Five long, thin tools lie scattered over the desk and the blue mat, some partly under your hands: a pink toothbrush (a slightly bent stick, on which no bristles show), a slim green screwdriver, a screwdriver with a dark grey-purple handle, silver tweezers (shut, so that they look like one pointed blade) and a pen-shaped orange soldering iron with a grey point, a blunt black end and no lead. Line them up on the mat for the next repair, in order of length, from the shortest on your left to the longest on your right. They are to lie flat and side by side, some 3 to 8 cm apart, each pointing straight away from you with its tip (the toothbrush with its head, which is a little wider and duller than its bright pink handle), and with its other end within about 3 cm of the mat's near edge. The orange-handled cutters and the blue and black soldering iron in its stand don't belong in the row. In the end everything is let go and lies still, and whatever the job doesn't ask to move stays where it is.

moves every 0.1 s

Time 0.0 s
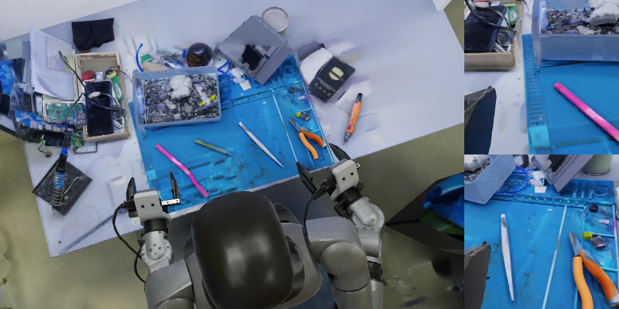C579 R547730302449529581585506552080e562705220 L457734290484532593599501517080e478716203

R496501502498498499460 L497501501498502500466
R493503505496496497460 L494501501495504499466
R486505509493493495467 L489502502491508499479
R483506511492491493486 L485502501489509499500
R475510514489488492495 L481504500486512499500
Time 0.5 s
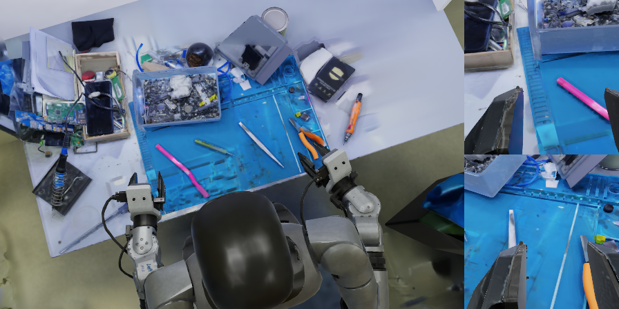C579 R542731306444537574581505559035e567707226 L454735292494541591600502506047e470717206

R471512515488486490500 L479506498484512499500
R467515515488485490500 L478506496483513499500
R467516514488486490500 L478507494483511499500
R474514510490490492500 L482505494487508499500
R474515508491491491500 L483504495488507500500e470484508
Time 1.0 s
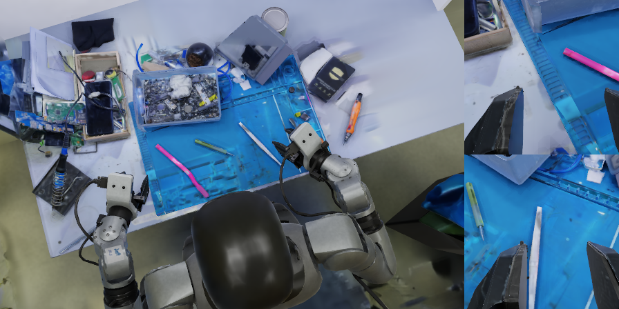C579 R527735313436553555567505574035e573713247 L448737291512560579599501485047e453715213

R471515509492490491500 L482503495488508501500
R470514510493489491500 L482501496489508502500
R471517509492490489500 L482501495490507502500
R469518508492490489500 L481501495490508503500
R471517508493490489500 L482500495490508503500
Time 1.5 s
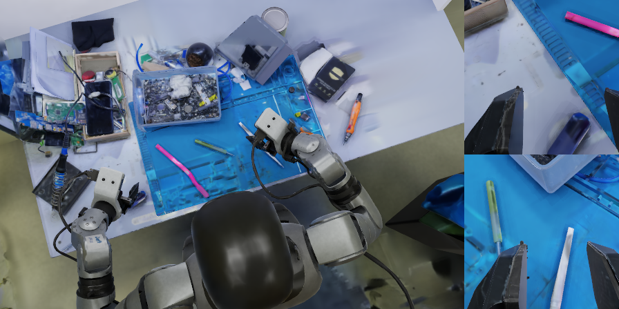C579 R511740318434565538553505584035e567716267 L443739288521574564595500470047e442706216

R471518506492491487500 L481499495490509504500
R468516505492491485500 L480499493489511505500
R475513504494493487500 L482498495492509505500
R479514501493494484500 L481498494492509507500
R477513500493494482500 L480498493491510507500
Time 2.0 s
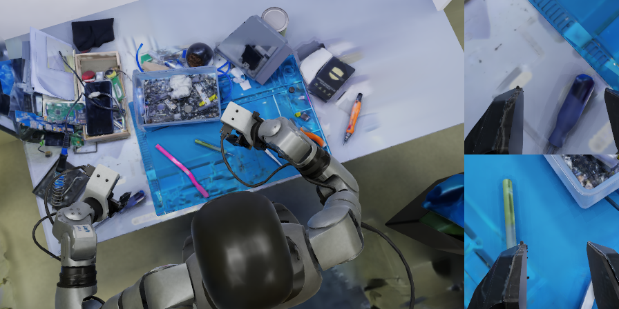C579 R498745319443579522542505591035e555713282 L438740283527584546588497453047e436698219

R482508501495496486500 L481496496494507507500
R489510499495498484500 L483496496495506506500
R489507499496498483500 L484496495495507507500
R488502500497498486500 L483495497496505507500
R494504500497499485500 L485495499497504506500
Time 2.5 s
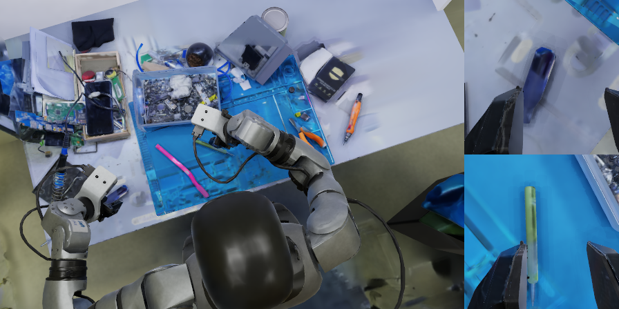C579 R491749317461591513538502593035e541708291 L435742279527591533582497443047e433691221

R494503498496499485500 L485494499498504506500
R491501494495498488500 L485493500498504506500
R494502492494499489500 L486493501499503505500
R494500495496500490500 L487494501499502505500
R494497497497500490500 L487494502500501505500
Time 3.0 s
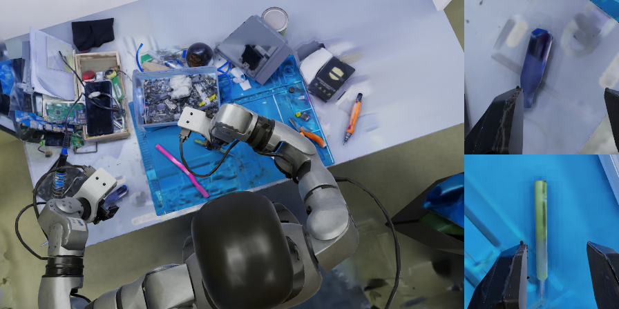C579 R488750315477597507536501593035e533700296 L433742277525593525578496438047e432689222

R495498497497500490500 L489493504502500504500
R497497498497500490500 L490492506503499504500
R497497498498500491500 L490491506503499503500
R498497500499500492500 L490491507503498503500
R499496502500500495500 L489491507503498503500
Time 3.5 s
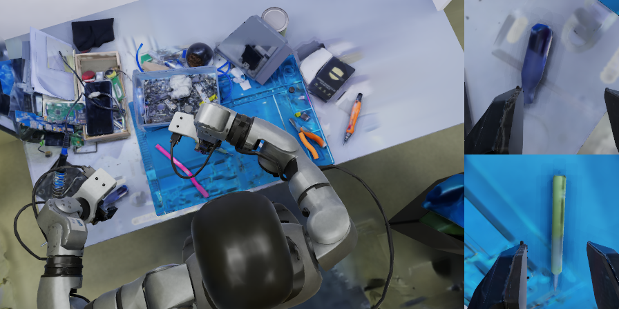C579 R487751312492600502535501594034e524695296 L432742276524594524577496436047e432688222

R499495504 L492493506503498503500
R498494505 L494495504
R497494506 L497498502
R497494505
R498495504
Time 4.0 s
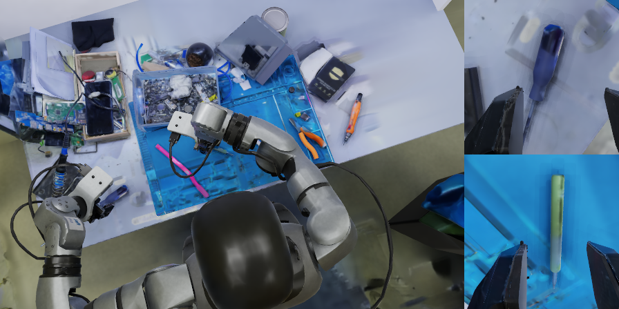C579 R487751312493600502535501594034e523693296 L431740277522594526578499437047e432688222

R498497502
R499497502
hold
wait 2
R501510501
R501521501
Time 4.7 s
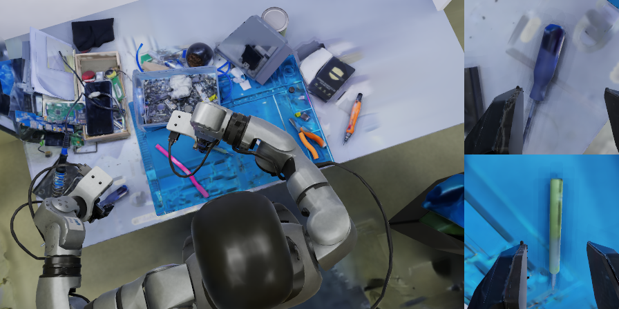C579 R486750312492600502535501594034e522693296 L430740277522594526578499437047e432688222

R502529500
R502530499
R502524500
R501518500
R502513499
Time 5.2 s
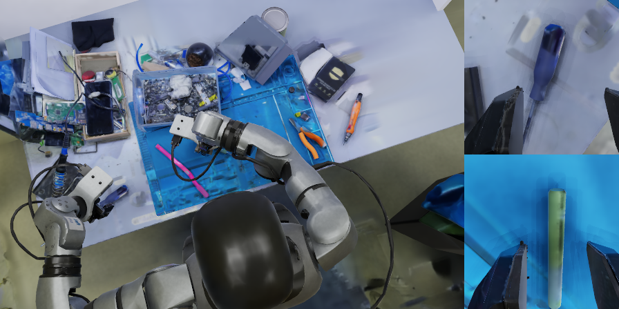C579 R486760313492600503536500593034e521696294 L430740277522594526578499437047e432688222

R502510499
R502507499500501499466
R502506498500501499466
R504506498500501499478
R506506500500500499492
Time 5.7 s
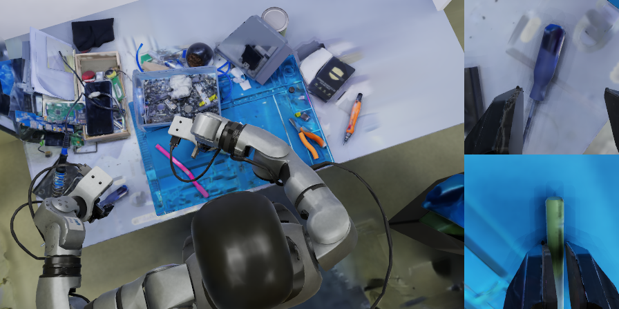C579 R485761312491600502536501593009e520696293 L430740277522594526578499437047e432688222

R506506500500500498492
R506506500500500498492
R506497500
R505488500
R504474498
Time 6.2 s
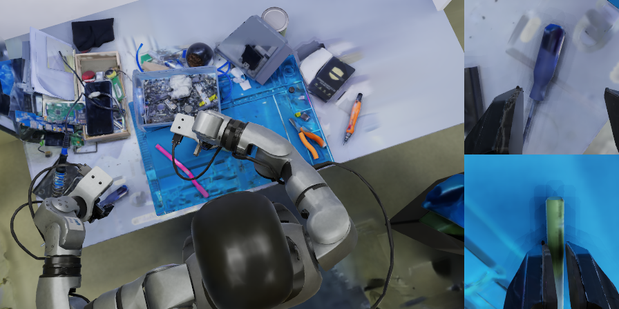C579 R487760314493600504536499593009e521696294 L430740277522594526578499437047e432688222

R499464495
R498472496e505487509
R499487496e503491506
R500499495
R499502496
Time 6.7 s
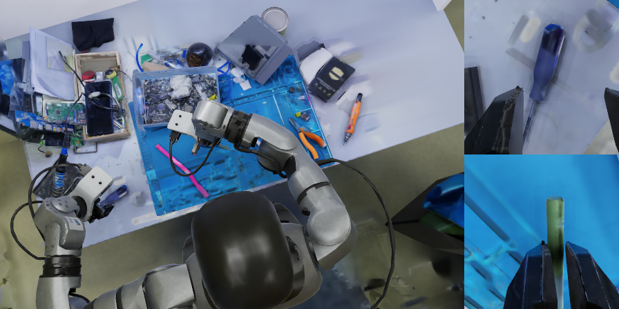C579 R487750313493600503536500593009e523692297 L430740277522594526578499437047e432688222

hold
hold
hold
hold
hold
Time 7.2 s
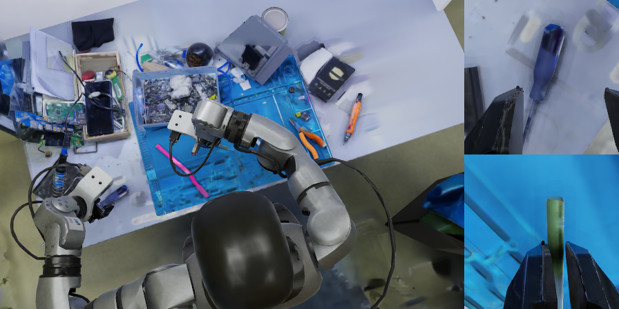C579 R487751313493600503536500593009e523692297 L430740277522594526578499437047e432688222

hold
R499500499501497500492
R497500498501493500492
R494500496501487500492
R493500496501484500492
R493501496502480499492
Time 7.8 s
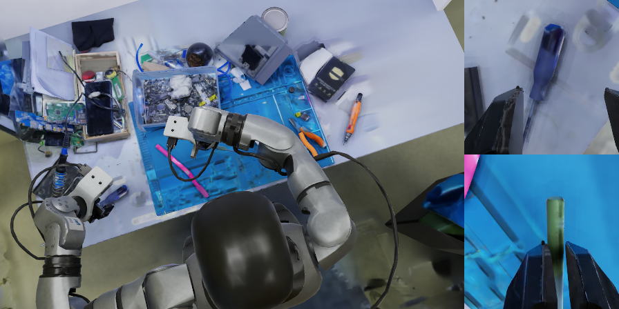C579 R485750311492600501522500598009e522690297 L430740277522594526578499437047e432688222

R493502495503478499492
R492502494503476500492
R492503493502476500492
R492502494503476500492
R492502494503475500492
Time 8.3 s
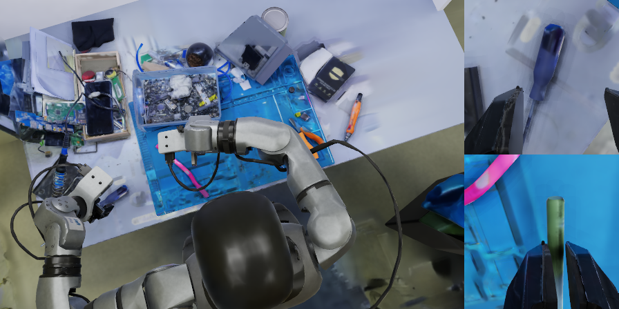C579 R481751308492600501487497599009e521686298 L430740277522594526578499437047e432688222

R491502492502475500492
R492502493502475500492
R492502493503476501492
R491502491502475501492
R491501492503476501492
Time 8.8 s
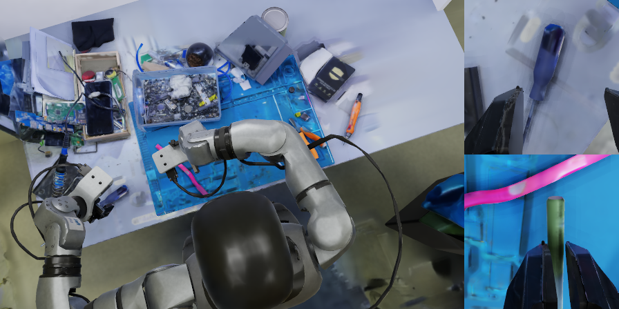C579 R478751304491600500453495588009e520684298 L430740277522594526578499437047e432688222

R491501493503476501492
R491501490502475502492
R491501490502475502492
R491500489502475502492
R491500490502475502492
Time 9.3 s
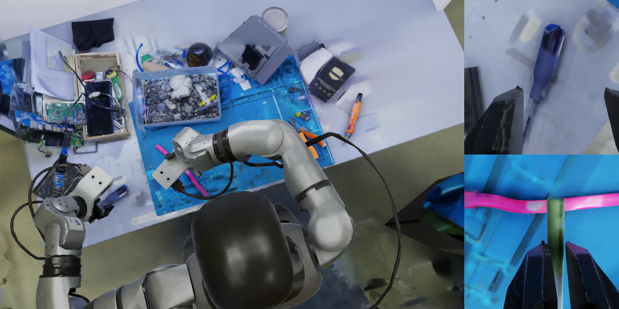C579 R475751300489599499425492566009e519682298 L430740277522594526578499437047e432688222

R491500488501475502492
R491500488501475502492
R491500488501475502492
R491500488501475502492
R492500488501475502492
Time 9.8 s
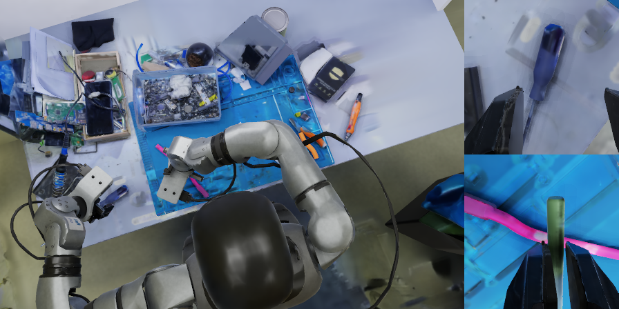C579 R472752293488599495407490534009e517681297 L430740277522594526578499437047e432688222

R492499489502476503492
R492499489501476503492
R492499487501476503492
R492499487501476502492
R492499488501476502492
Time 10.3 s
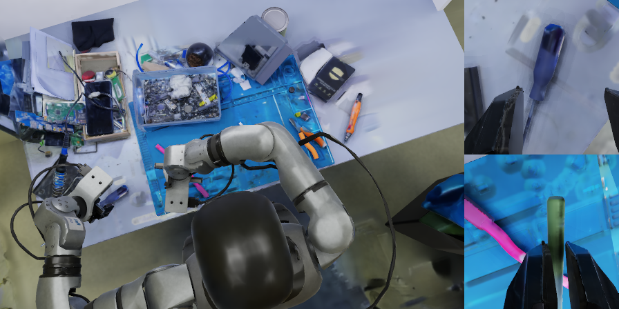C579 R470751288487599491401487503009e516680296 L430740277522594526578499437047e432688222

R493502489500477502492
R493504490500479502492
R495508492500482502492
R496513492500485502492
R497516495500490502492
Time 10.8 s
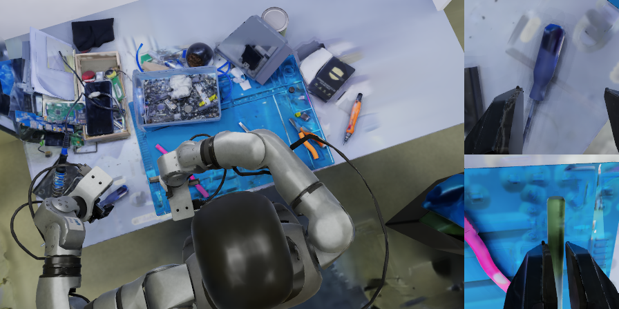C579 R468754283488598487405485471009e512683293 L430740277522594526578499437047e432688222

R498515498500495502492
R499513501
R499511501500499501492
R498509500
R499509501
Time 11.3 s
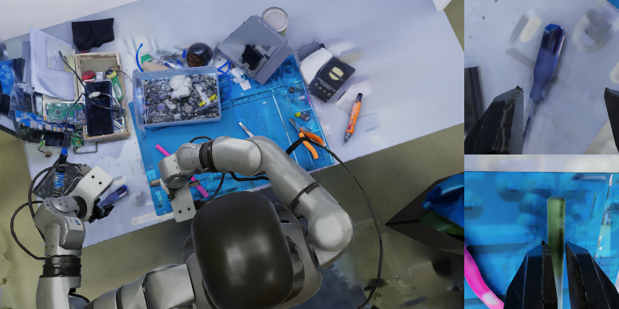C579 R467759282487598486407483467009e511687291 L430740277522594526578499437047e432688222

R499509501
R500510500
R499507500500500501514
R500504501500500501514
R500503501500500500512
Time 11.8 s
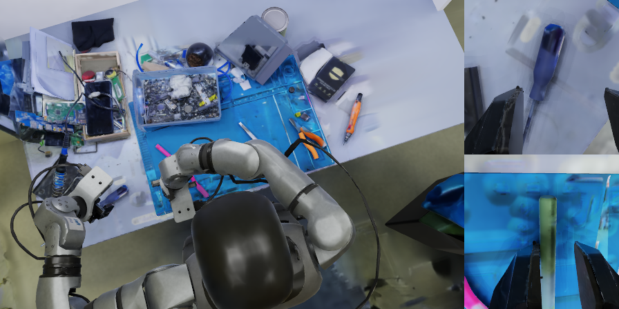C579 R466760282485598485408480467020e511689290 L430740277522594526578499437047e432688222

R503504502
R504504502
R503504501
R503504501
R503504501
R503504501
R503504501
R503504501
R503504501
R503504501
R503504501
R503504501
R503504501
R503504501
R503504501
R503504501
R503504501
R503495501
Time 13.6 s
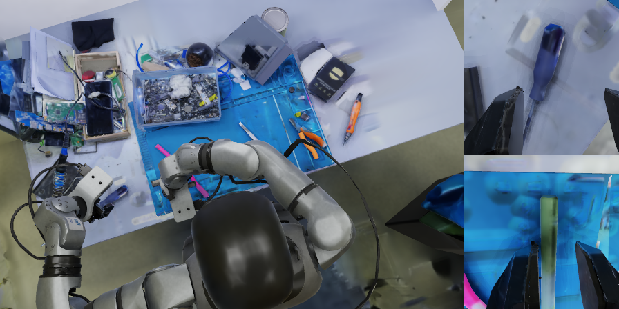C579 R466760282486598485407481467021e511688290 L430740277522594526578499437047e432688222

R503487501500499499500
R508475503498495498500
R509467503497492499500
R520473506496489498500
R527483509496487498500
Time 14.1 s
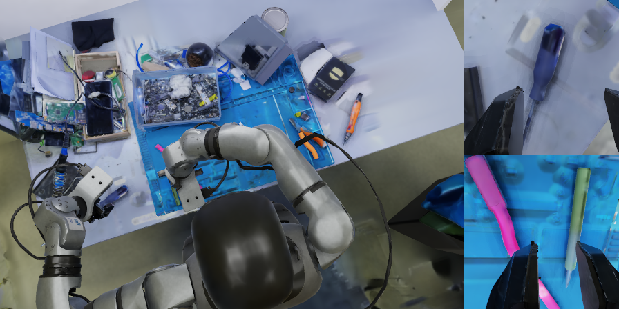C579 R473751287491598485410486459021e515681296 L430740277522594526578499437047e432688222

R528490510497486498500
R530494515499487498512
R532497517500487497512
R534499517500487497508
R535499518500488497500e518499508
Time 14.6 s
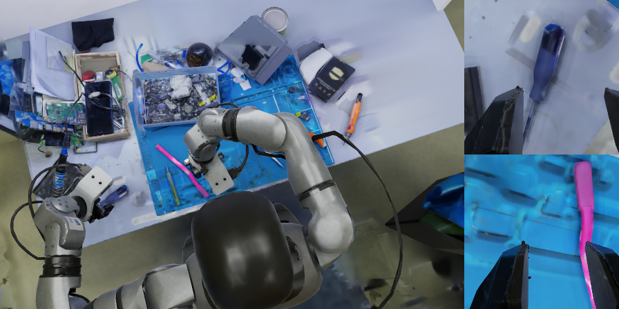C579 R488750295500598483418490444033e522677300 L430740277522594526578499437047e432688222

R536498519500490497500e520499508
R534497518499491497500
R533496517499491496500
R535497518499492496500
R532498517500494496500
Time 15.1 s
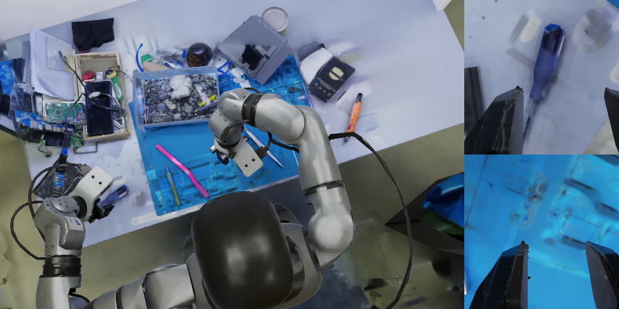C579 R504750303507598483425494435033e530677303 L430740277522594526578499437047e432688222

R531498516499496496500
R528498514499497496500
R525497513499498496500
R521498511499499496500
R518498509499499497500
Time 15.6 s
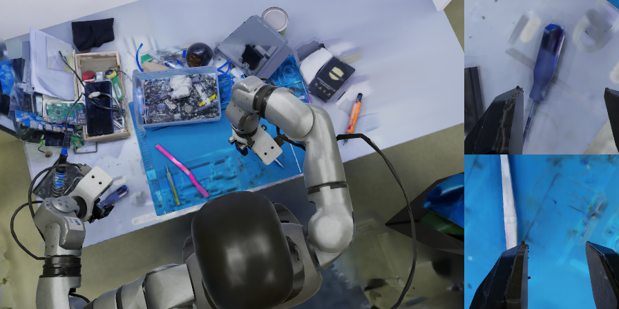C579 R514749308513597482427497432033e533676304 L430740277522594526578499437047e432688222

R516498509
R513498507500500498500
R507498505
R506498504
R507498504500501499500
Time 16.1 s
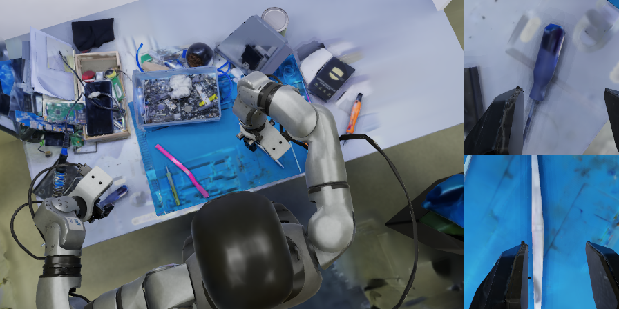C579 R519749311516597482427499431033e534676304 L430740277522594526578499437047e432688222

R508499505
R507499504499500498500
R507499505
R504498503
R501499501
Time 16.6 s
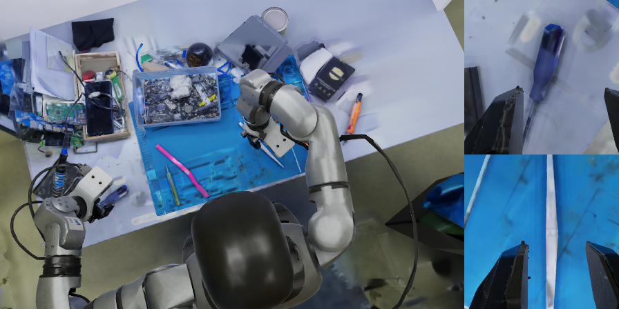C579 R521749312518597481427500431033e535676304 L430740277522594526578499437047e432688222

hold
hold
hold
hold
R500507501
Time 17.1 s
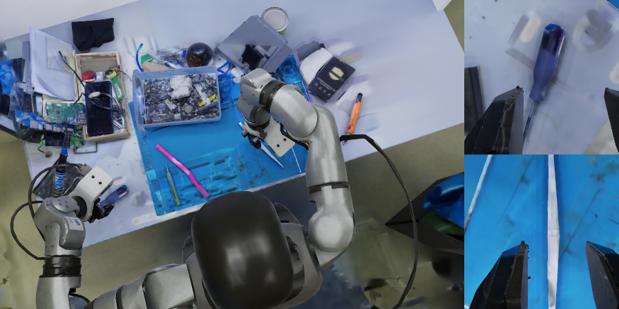C579 R521749312518597481427500431033e534677304 L430740277522594526578499437047e432688222

R500515501
R500522501
R499524503
R500521504
R501518505
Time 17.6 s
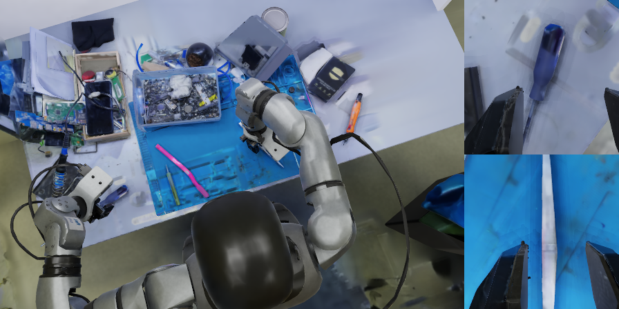C579 R521758311517596480427499431033e531684303 L430740277522594526578499437047e432688222

R502513505
R502510503
R503507503
R502506502
R502505502501500500467
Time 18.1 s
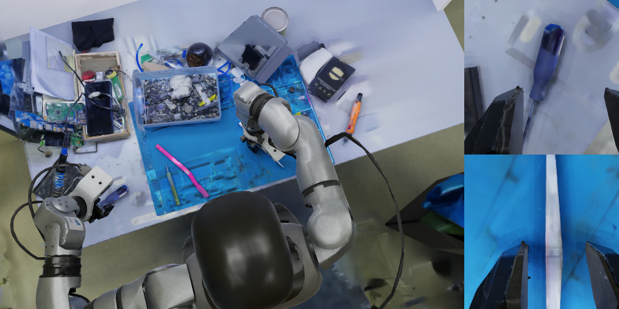C579 R521761312518596480427500432027e529686301 L430740277522594526578499437047e432688222

R502504502501501500467
R500504499500501501479
R499504497499500501492
R499504498499500500492
R500504498499500500492
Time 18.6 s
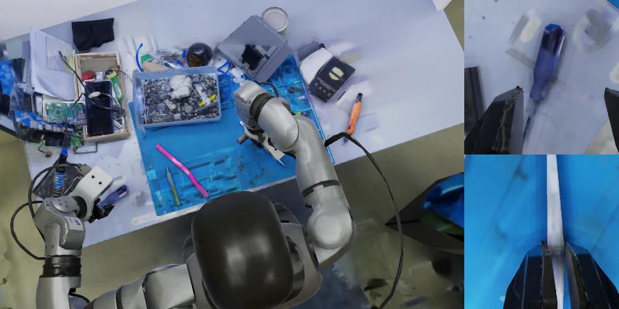C579 R522761313518596481427501432009e530686301 L430740277522594526578499437047e432688222

R499495498
R499486497
R499472497
R498462498
R497473495
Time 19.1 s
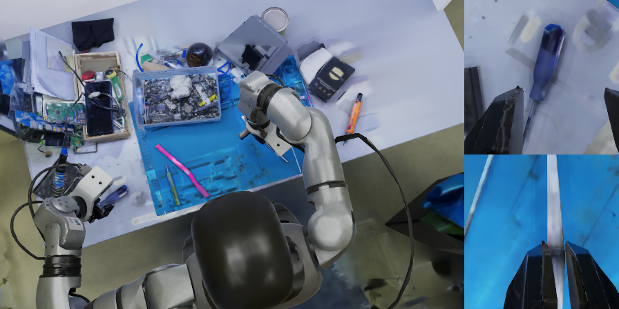C579 R522752314518597482426501432009e533680304 L430740277522594526578499437047e432688222

R496488494
R497498496
R498498499
R498498499
R498499499
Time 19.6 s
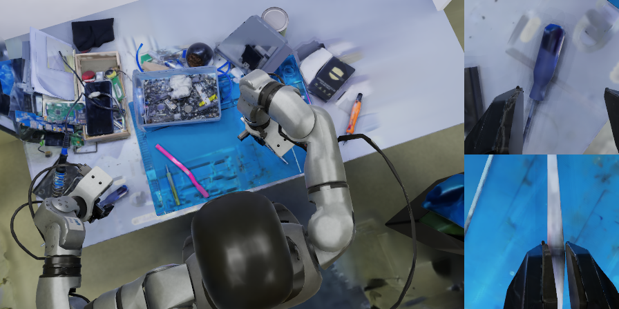C579 R522750312518596480427500432009e534678304 L430740277522594526578499437047e432688222

R498499500
R499499501
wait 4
R498500500500504500492
R498500499500507500492
R497500499501512500492
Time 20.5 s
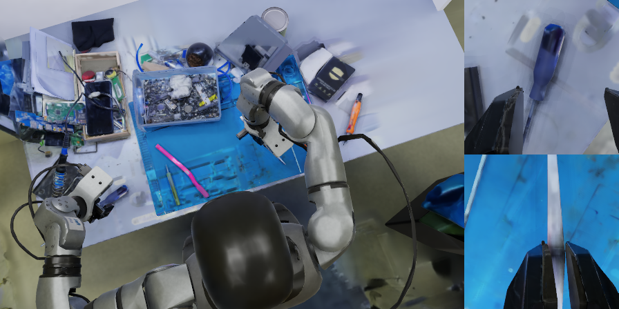C579 R521750312517597480424500436009e534678304 L430740277522594526578499437047e432688222

R497501498500516500492
R496502497500520500492
R495502495499522500492
R495502495499524499492
R494503493498524499492
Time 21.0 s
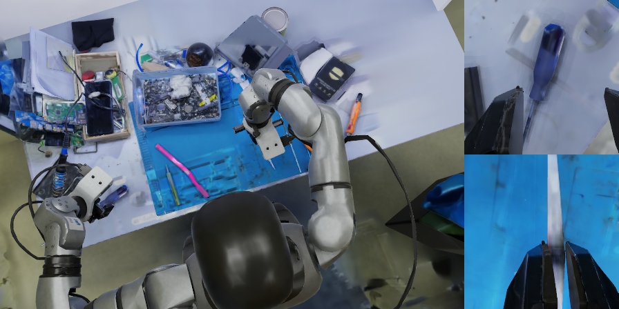C579 R518749312510597477408501461009e538677305 L430740277522594526578499437047e432688222

R494503493498525499492
R494502494499525499492
R493503494499524499492
R493502494499524499492
R492502495499524500492
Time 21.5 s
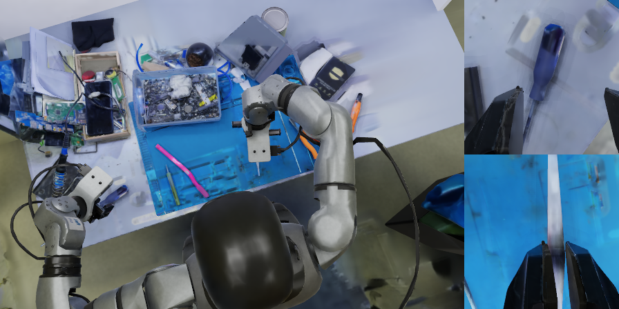C579 R516750310502597475400501496009e542676305 L430740277522594526578499437047e432688222

R492501495499524500492
R491501495499524499492
R491501496499524499492
R491502496499524499492
R490502496499524499492
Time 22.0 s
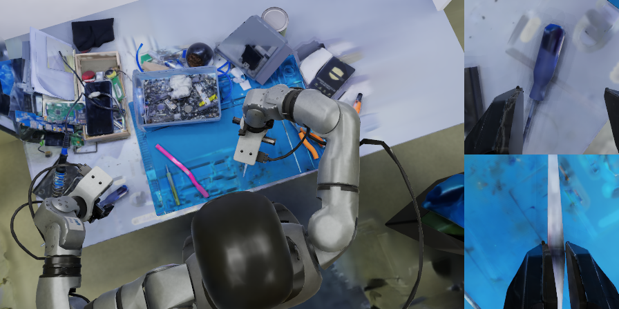C579 R513751309495597475405503531009e545674305 L430740277522594526578499437047e432688222

R489501496499524499492e506503499
R488501496499524499492e506504499
R487501495498524499492
R487501494497524499492
R488501494497524499492
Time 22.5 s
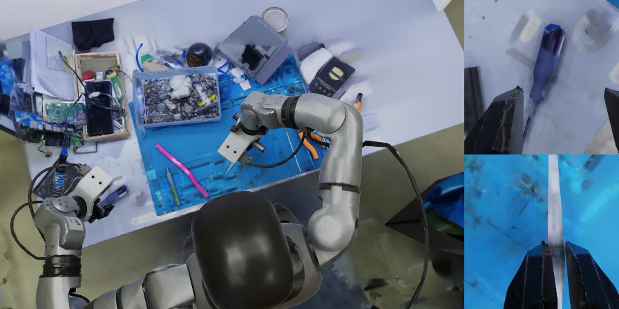C579 R508751309489597478422505563009e546675305 L430740277522594526578499437047e432688222

R488502493497524500492
R489502493497524500492
R489501494497524500492
R489501494496523500492
R489501493496523500492
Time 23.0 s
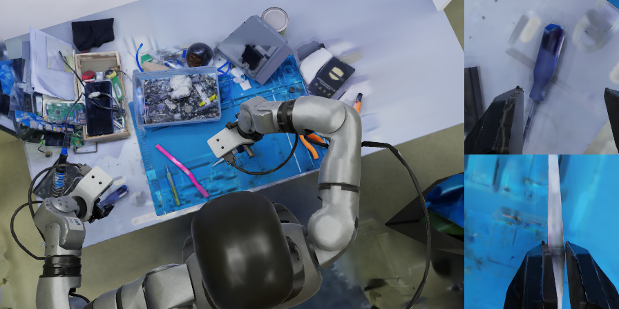C579 R505751308482596481450508586009e546676305 L430740277522594526578499437047e432688222

R489501493496523500492
R490500494497523501492
R491500494497523501492
R491499494497523501492
R492498495497524501492e505513498
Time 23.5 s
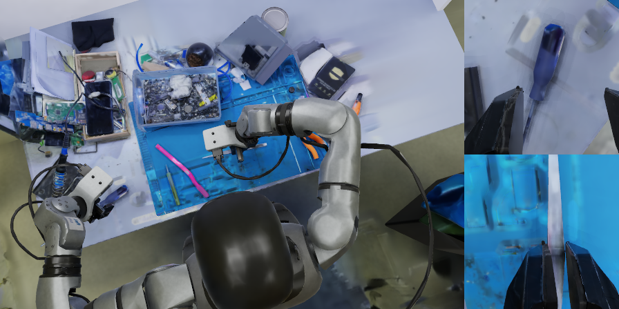C579 R502752307476596486483510598009e546678305 L430740277522594526578499437047e432688222

R491498495497524502492e506514498
R490497495498523502492
R490496497498523502492
R491497495498523502492
R490497495497523502492
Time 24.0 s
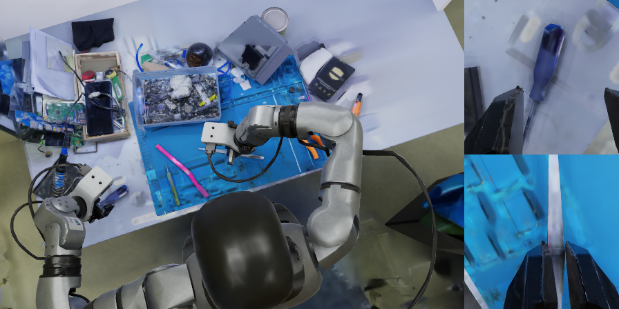C579 R500752307472596494518512598009e548683304 L430740277522594526578499437047e432688222

R490496496498523502492
R490496496498524503492
R490497495498524503492e508523493
R490496496498524504492e508528490
R489495497499523504492
